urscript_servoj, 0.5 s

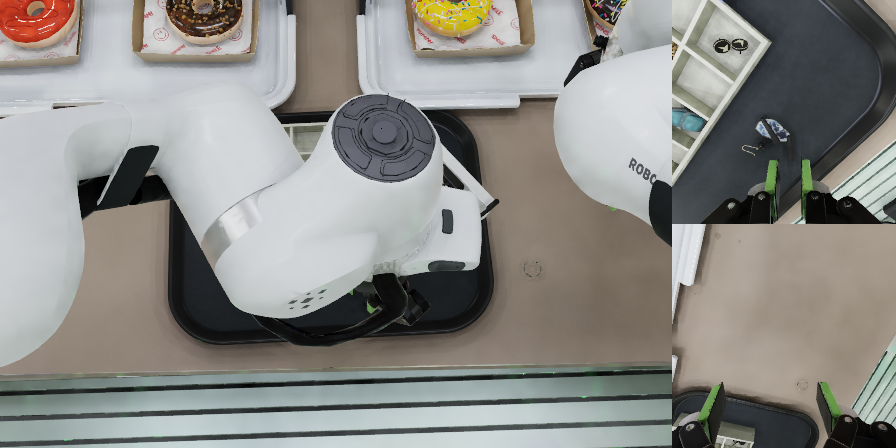R joints -4 -29 27 -151 14 124 82, 352 -260 112, 0 0 -100, -94 -34 0, 83. L joints -32 1 -29 -135 2 136 -14, 246 -30 35, -1 0 -100, -74 -68 1, 19. Camera -3 3 866, 37 0 -93, -2 -100 -1
servoj([-0.0731, -0.5115, 0.4666, -2.6392, 0.2510, 2.1609, 1.4291]) # right
rq_move(0) # right
servoj([-0.5562, 0.0212, -0.5086, -2.3476, 0.0321, 2.3728, -0.2381]) # left
rq_move(197) # left

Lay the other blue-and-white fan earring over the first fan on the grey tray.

servoj([-0.5575, 0.0518, -0.5066, -2.3538, 0.0553, 2.4052, -0.2460]) # left
rq_move(196) # left
